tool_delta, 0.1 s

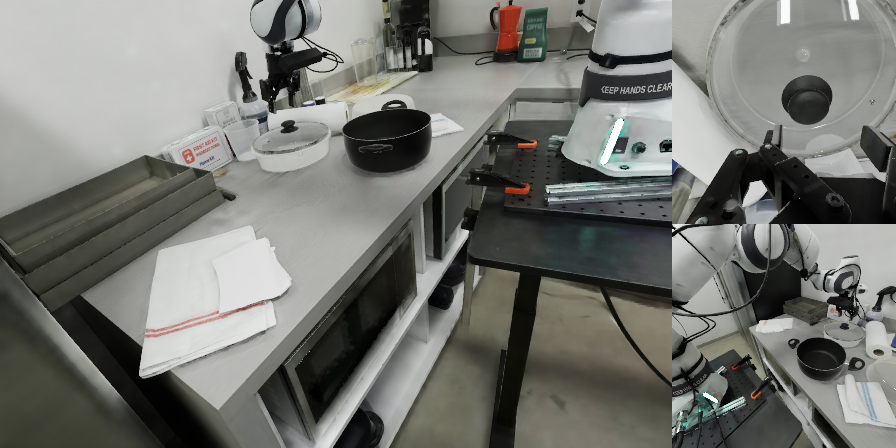R -213 281 1117, -18 97 13, -66 -2 -75, 72. Camera 439, -9 54 84, 99 17 0

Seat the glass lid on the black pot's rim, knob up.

R503494512502502498501
